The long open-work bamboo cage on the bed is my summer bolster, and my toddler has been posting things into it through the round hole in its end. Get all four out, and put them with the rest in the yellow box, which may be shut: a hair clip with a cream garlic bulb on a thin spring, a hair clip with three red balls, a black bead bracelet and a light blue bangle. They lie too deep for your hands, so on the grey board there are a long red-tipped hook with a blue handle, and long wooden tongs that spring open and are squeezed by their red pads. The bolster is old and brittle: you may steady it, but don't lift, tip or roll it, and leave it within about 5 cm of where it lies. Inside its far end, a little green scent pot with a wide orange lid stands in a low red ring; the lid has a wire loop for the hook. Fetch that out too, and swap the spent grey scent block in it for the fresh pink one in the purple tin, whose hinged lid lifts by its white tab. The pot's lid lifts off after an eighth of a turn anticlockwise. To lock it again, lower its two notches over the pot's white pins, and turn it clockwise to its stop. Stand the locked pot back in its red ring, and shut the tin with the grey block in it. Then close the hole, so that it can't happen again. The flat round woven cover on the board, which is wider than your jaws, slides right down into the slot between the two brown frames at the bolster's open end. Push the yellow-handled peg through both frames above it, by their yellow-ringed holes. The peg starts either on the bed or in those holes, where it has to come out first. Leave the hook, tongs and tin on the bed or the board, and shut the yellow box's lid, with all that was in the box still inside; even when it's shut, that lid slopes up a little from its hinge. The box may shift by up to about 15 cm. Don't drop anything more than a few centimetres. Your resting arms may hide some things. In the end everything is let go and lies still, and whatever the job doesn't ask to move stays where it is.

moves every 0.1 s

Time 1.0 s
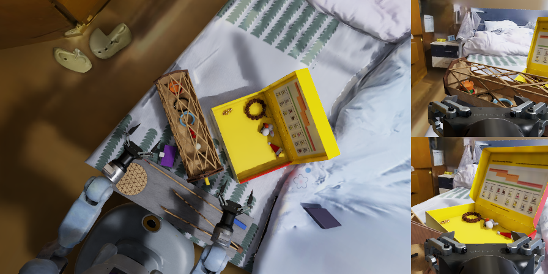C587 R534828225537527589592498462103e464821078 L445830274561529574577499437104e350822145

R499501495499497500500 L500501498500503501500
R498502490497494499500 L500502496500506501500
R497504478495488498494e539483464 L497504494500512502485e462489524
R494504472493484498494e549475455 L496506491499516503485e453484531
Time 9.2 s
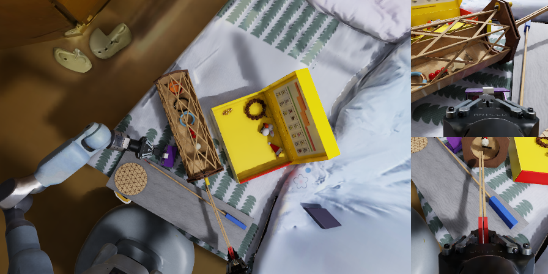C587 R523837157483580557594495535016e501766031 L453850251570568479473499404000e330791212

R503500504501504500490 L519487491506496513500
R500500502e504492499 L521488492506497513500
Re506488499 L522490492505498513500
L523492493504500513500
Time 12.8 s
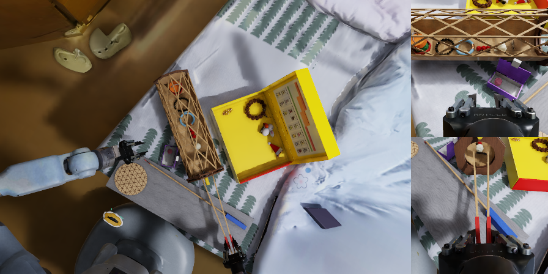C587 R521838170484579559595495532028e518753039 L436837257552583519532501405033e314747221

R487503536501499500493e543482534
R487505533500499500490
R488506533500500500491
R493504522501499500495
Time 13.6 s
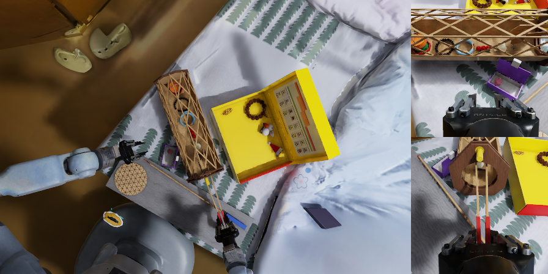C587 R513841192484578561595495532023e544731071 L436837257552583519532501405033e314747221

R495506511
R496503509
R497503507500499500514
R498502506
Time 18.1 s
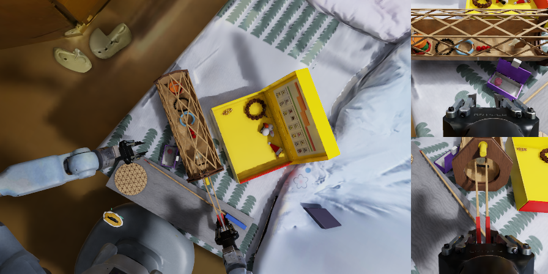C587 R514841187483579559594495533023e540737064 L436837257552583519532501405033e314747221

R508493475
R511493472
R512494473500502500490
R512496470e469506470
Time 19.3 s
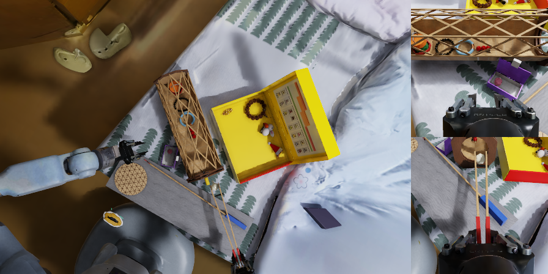C587 R529832156487580559596495529023e507751030 L436837257552583519532501405033e314747221

R532478512500508500490e515494508
R528483522499507499490
R524489528498506500490
R515493522499503500490
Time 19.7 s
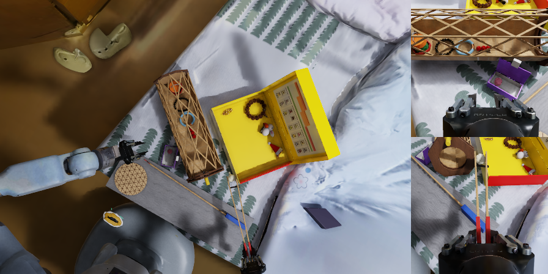C587 R539826165492581558598496520023e516750036 L436837257552583519532501405033e314747221

R513497523499504500490
R512501529498505500490e534484526
R511500531498504500490e535480529
R511503528496504500490
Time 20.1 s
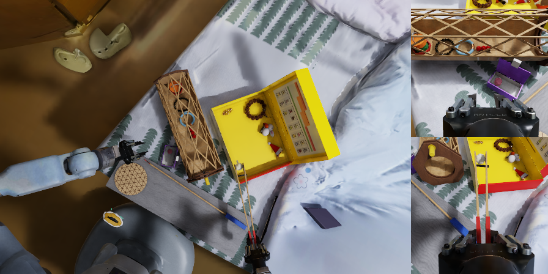C587 R543826175494582558599497515023e526746044 L436837257552583519532501405033e314747221

R513503530496505500490
R512500531497504500490
R513501531497504500490
R513503532497505500490
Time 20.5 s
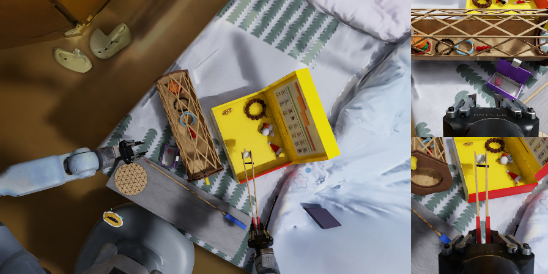C587 R547826187497584554600498509023e538739058 L436837257552583519532501405033e314747221

R512503530496505500490
R512507529495504500490
R515508532496504499490
R510519522496503499490
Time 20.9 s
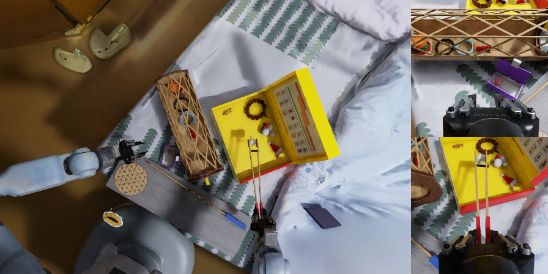C587 R550829201499587550600499503023e547730077 L436837257552583519532501405034e314747221

R503530507496502499490
R501528500497501500490e505487523
R500522499e503487519
R503512500
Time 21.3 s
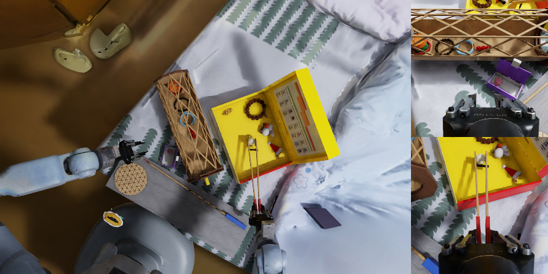C587 R550839202500588547600499502023e549726086 L436837257552583519532501405034e314747221

R502508500
R501504500500500499514
R501502499e500495504
Re500495504
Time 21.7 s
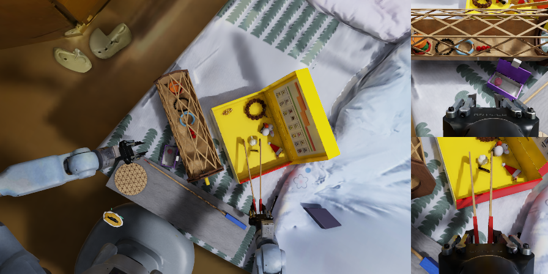C587 R551840201500588547600499502035e549725088 L436837257552583519532501405034e314747221

R501500501500500500492
R501500502500500500488
R501500501500500500490
R500500500500501500495
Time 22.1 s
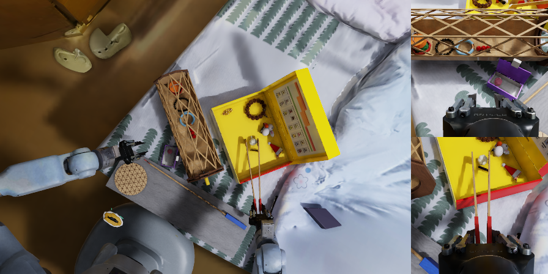C587 R551840202500588547600499502029e549725088 L436837257552583519532501405034e314747221

hold
hold
hold
R501494500501500500507
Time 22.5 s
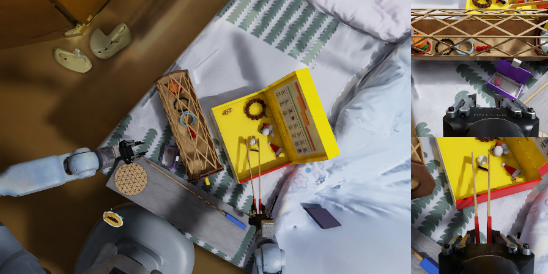C587 R551840202501588547600499501029e549725087 L436837257552583519532501405034e314747221

R502487500
R502476500502500500500
R502468500
R502471501503499500500e495489488
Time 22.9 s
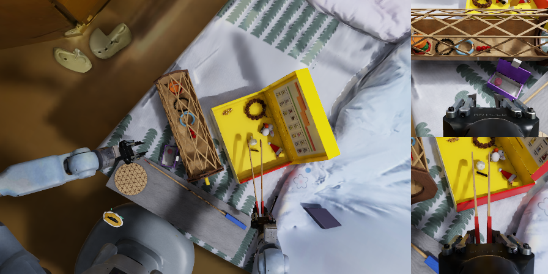C587 R552831201501587549600499501029e548725082 L436837257552583519532501405034e314747221

R502478503503499500500e496486494
R501490499
R500496500
hold
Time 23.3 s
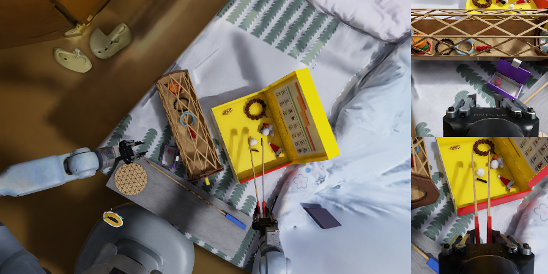C587 R552827201500586550600499502029e546722080 L436837257552583519532501405034e314747221

hold
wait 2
R498500493501499500500
R495500485
R490500474502497500500
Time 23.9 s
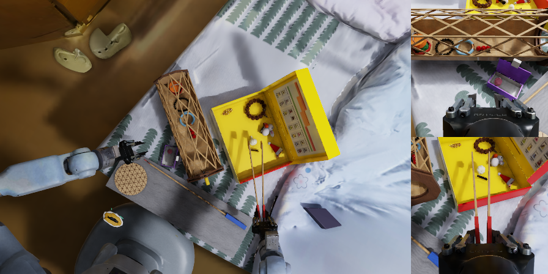C587 R552827198500586551600498502029e546725076 L436837257552583519532501405034e314747221

R487498469503495500500e481547448
R486500478504495501500e481545458
R492497487502498500500
R492497479501498500500
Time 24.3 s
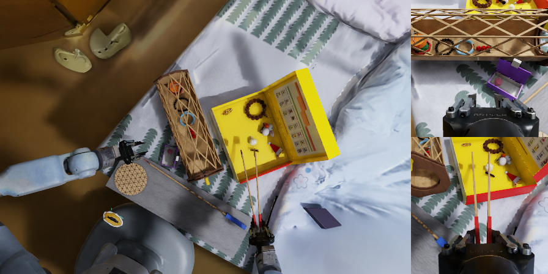C587 R548826188497584555600497509029e538740059 L436837257552583519532501405034e314747221

R490500466501496499500
R488502462501496500500
R487500467503496500500
R487497469504495499500e470501468
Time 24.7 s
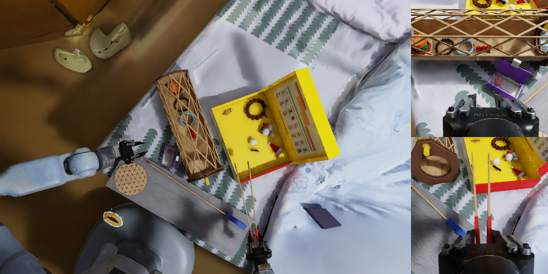C587 R544826175495582557599496514029e527744045 L436837257552583519532501405034e314747221

R488500470502496500500e473495473
R486503470502495500500
R483504470503494500500
R486504477501496500500
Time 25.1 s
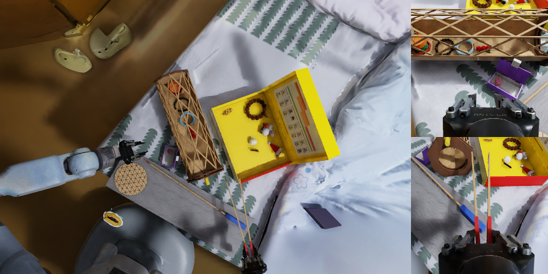C587 R539827163491580559598495521029e516743035 L436837257552583519532501405034e314747221

R482509485500496500504
R474514487501494500500e490489493
R479513489500496501500e494488496
R480515496499496500490
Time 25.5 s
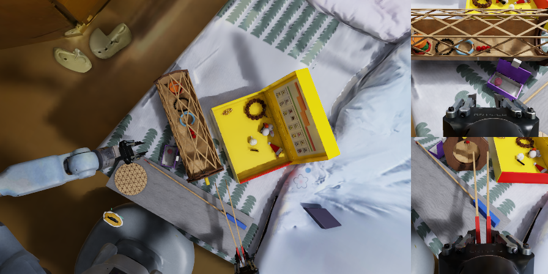C587 R531831158488580559596495527025e512740033 L436837257552583519532501405034e314747221

R475518502500495499493
R476515501500495501495
R481509513500497501500
R485507527
